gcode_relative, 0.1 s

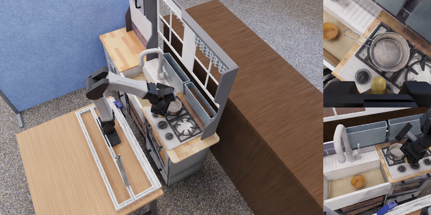R 279 -79 52, 37 20 -91, 60 -80 7, 28. Camera -66 -733 1209, 27 50 -83, 88 -47 0

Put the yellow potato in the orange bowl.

G91 G1 X0.0 Y0.0 Z0.0 A0.1 B-0.2 C0.0 S21.9
